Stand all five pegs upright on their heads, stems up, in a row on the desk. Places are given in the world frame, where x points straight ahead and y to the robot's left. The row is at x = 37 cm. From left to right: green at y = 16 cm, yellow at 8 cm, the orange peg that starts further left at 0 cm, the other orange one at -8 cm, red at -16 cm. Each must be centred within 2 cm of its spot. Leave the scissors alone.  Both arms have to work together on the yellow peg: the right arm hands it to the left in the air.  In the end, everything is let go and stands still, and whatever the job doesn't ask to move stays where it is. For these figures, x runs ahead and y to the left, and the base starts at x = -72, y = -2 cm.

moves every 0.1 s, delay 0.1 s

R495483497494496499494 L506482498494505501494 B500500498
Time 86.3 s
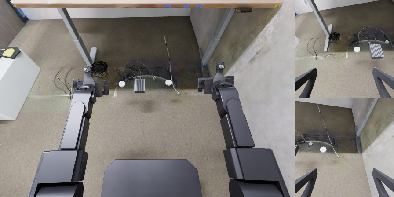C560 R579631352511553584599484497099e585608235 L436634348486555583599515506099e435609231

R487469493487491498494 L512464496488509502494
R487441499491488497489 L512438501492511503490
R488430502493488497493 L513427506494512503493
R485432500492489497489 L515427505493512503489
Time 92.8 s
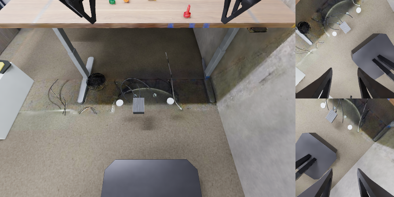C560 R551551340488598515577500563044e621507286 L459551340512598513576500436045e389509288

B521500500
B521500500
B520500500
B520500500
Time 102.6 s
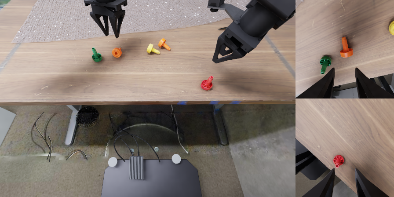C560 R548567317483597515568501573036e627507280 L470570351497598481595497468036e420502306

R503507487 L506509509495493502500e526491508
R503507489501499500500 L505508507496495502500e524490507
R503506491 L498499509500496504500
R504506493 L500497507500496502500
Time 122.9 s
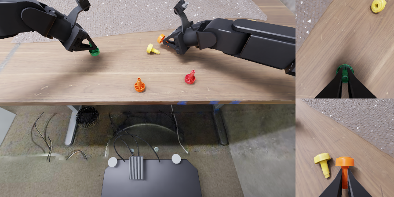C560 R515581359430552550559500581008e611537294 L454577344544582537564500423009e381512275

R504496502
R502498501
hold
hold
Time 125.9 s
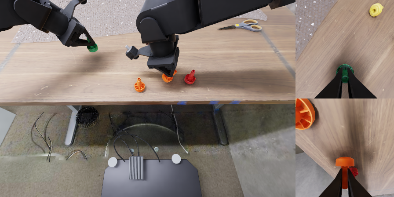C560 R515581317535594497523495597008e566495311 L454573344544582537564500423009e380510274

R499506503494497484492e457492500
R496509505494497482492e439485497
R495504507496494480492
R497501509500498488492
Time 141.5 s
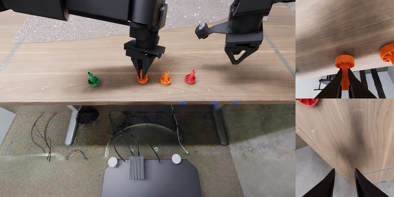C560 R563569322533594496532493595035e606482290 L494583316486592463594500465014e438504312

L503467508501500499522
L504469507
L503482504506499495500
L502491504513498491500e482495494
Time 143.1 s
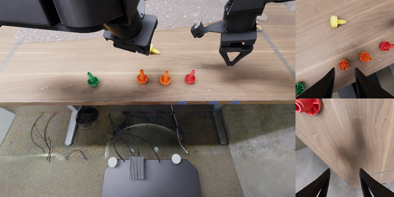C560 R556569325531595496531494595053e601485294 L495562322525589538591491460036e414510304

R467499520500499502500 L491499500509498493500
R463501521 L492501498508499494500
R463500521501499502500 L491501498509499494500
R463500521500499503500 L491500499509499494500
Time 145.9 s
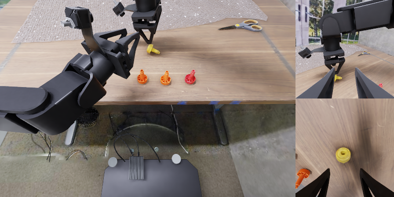C560 R502575354517599496526499597053e551497312 L490548322553484583582488445036e393548284

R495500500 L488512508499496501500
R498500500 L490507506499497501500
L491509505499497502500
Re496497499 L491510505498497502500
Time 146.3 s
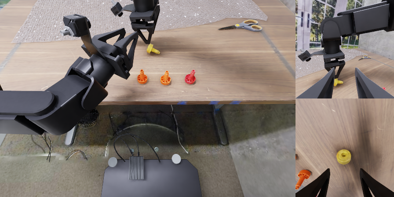C560 R501575354517599497525499597053e550497312 L489548323553482583583489445036e392550282

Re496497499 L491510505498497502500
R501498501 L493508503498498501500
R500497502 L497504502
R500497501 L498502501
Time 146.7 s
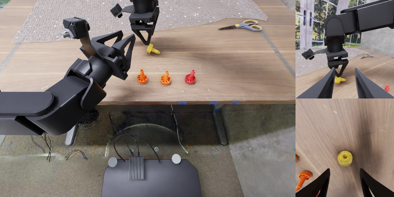C560 R501576353516599496525500597053e550497312 L487551324551485585584489447036e391550281

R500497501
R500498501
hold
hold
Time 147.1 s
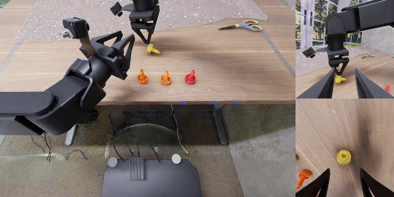C560 R501576354517599497525499597053e550497312 L487551324551485585584489447036e391550281

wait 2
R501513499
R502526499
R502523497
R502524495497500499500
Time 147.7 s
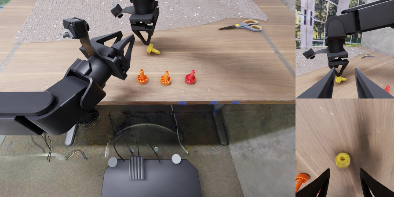C560 R501580354516599497525499597053e549498312 L487551324551485585584489448036e391550281

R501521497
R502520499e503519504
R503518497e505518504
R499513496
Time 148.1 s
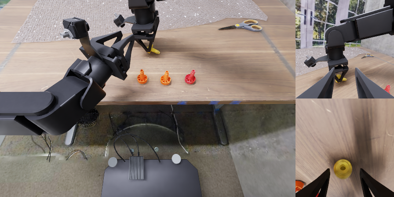C560 R501586353517599496524500597053e549502313 L487551324551485585584489447036e391550281

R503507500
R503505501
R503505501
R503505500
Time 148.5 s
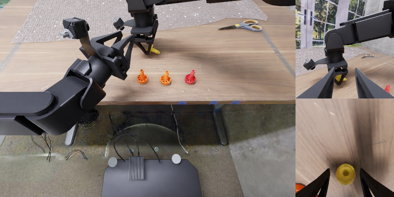C560 R501586353517599496524500597053e549504313 L487551324551485585584489447036e391550281

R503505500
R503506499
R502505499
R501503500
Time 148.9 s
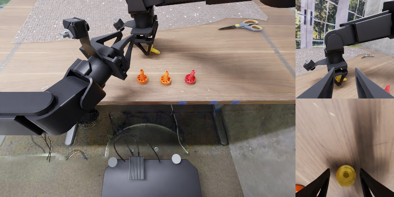C560 R501588353517598496524500597053e549504314 L487551324551485585584489448036e391550281

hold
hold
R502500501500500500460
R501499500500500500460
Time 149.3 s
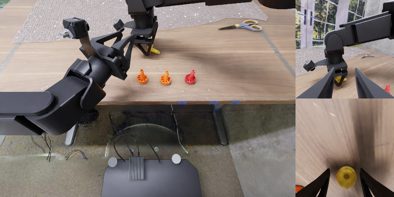C560 R501588353517599496524500597040e549505314 L487551324551485585584489448036e391550281

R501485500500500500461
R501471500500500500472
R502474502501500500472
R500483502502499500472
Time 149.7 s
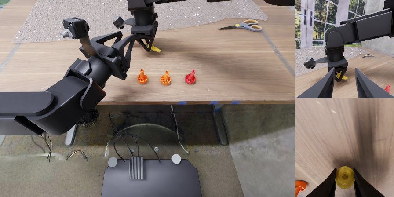C560 R501582354517599496525499597029e550503313 L487551324551485585584489448036e391550281

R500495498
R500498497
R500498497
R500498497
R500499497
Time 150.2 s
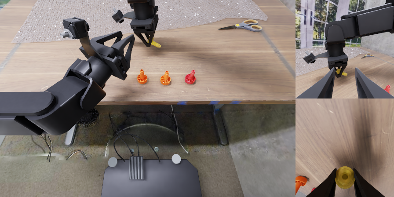C560 R501581353517598497524499597029e550501313 L487551324551485585584489448036e391550281

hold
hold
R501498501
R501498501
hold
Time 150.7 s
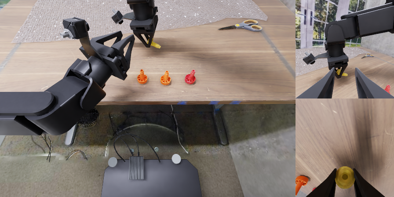C560 R501581353517598496524499597029e550501313 L487551324551485585584489448036e391550281

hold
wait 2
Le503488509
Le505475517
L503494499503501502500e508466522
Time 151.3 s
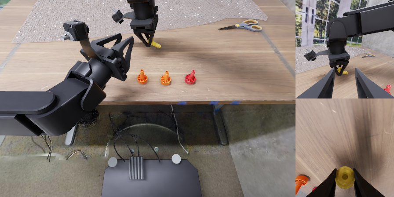C560 R501580353517598496524499597029e550500313 L487552324550485585585488448036e392547283

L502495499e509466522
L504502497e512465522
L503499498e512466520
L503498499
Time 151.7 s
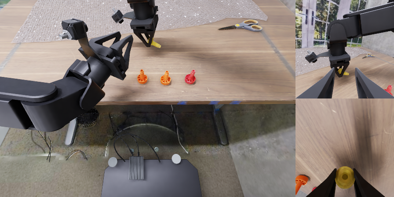C560 R501580353517598496524499597029e550500313 L487551324550484585585489448036e393538288

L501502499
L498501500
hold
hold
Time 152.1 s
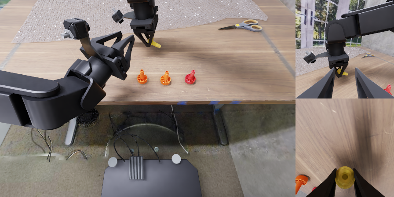C560 R501580353517598496524499597029e550500313 L487551324550484585585489448036e395534290

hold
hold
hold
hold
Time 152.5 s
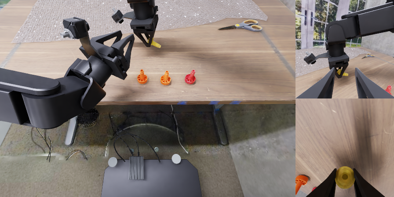C560 R501580353517598496524499597029e550500313 L487551324550485585585489448036e395533291

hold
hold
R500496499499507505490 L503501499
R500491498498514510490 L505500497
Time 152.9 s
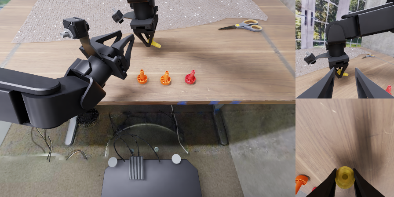C560 R501580353515599495528501596029e552500313 L487551324550485585585490448036e396533292

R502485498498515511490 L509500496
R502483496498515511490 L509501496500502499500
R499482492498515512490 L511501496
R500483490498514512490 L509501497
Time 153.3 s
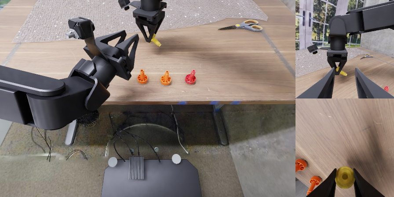C560 R502573351494599490553511584029e563497312 L491550323551484584584490447036e400534295

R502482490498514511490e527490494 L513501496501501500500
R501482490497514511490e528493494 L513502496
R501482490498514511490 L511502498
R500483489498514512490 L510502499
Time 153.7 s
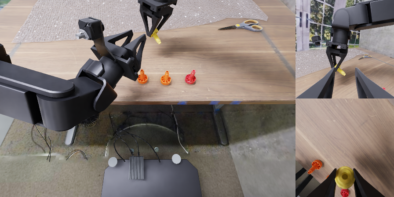C560 R502567349478597490567523571029e573495310 L495550322552483584584491446036e404535297

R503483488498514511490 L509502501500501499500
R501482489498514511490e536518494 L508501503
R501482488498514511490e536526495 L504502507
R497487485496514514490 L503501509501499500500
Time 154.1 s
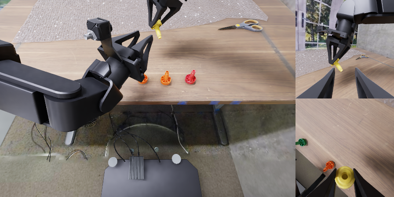C560 R503557347460592497577535554029e586497307 L499549322554483582582491444036e407536299

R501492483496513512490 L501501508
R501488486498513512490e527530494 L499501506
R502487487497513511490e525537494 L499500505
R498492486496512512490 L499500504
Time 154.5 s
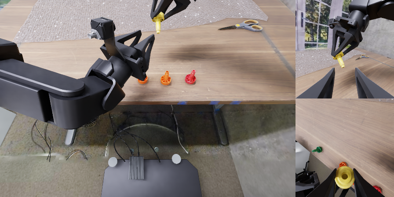C560 R505551342445583505580551532029e597506304 L499550322554483582582491444036e408536300

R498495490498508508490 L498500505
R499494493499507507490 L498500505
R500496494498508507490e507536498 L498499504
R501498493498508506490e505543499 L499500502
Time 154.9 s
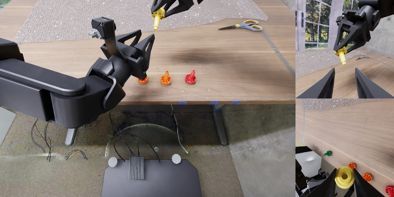C560 R506547341440579511579557522029e601513302 L499550323553483583583491445036e408536300

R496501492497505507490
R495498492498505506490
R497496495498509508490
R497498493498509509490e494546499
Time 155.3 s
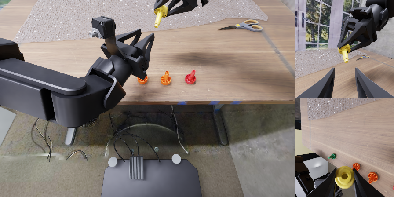C560 R506545340434573518575565511029e603524302 L499550324553482583583491445036e408536300

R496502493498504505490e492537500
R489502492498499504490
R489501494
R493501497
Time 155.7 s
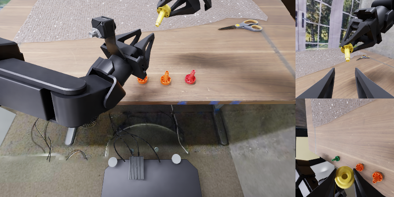C560 R508545339433571520573568506029e603533301 L499550324553482583583491445036e408536300

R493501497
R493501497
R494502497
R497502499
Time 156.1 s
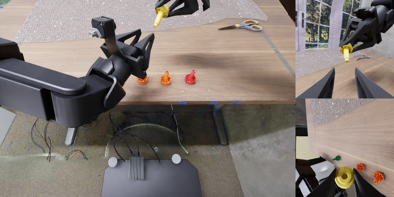C560 R506545338432571519573568507029e602533301 L499550324553482583583491445036e408536300

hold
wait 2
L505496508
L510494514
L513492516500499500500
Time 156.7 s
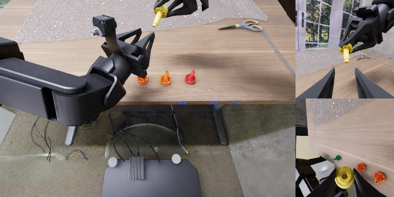C560 R506545338432571519573568507029e602533301 L500549326553482583583491445036e408536300

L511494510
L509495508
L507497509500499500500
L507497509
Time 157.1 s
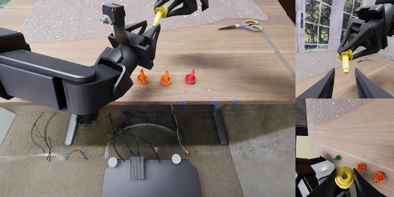C560 R506545338432571519573568507029e602533301 L503547330552482584584491446036e411535302

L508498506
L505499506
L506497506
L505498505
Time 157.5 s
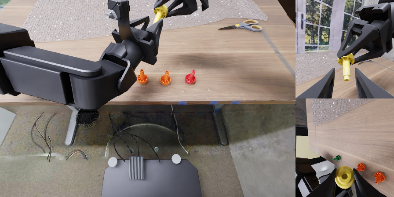C560 R506545338432571519573568507029e602533301 L504547333551482584584491447036e413534303

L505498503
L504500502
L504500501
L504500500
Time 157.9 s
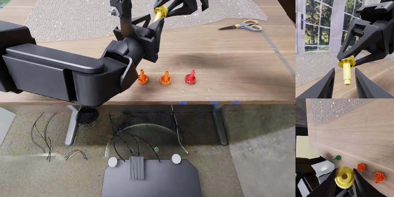C560 R506545338432571519573568507029e602533301 L505546334551482584584491447036e413534303

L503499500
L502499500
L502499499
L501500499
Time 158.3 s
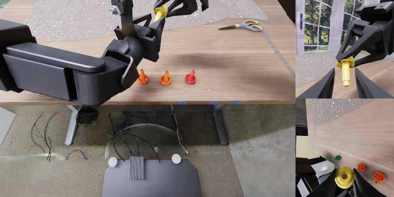C560 R506545338432571519573568507029e602533301 L506546334551482584584491447036e414533303

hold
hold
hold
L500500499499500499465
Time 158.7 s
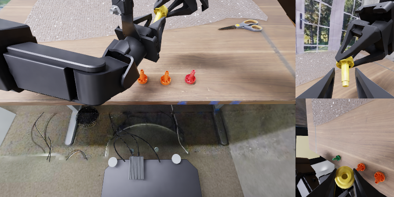C560 R506545338432571519573568507029e602533301 L506546334551482584584491447036e414533304

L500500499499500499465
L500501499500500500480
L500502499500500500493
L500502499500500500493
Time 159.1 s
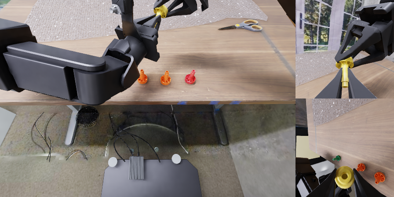C560 R506545338432571519573568507029e602533301 L506546334551482584584490447009e414533304

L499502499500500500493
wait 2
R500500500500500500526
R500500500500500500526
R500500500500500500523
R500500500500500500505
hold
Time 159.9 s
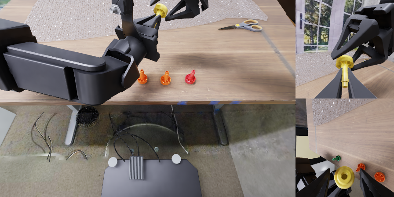C560 R506545338432571519573568507053e602533301 L506546334551482584584490447009e414534304

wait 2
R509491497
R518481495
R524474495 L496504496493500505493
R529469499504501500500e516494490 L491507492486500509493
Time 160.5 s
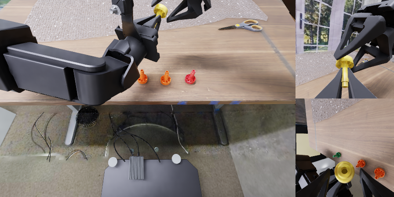C560 R509542336432571516573568506053e603532301 L506548333551488585584490447009e413532303

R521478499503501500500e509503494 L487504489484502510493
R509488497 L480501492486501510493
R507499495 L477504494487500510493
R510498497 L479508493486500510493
